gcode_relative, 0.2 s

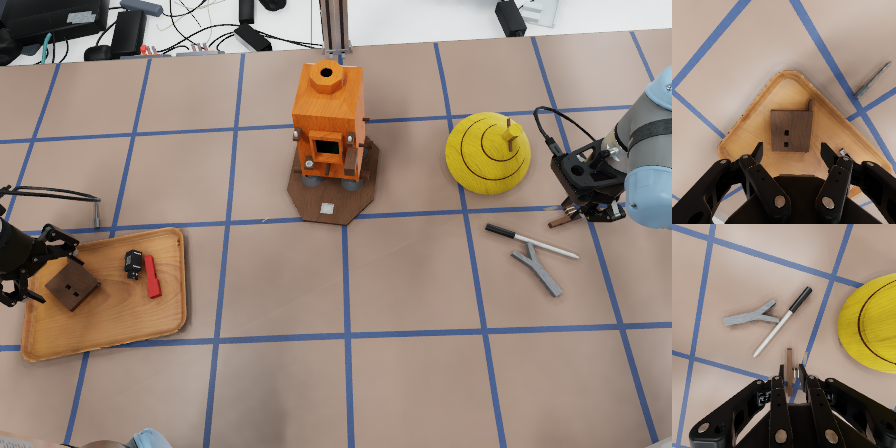R 517 -428 69, 0 0 -100, 96 29 0, 26. L 425 529 47, -11 -14 -99, 77 -63 0, 87. Camera 166 -19 798, 42 4 -91, -3 -100 -5

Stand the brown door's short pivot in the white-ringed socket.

T1 G91 G1 X0.0 Y0.0 Z0.0 A0.0 B0.0 C0.0 S25.7
T2 G91 G1 X-1.5 Y-1.7 Z-10.8 A0.0 B0.0 C0.0 S87.2
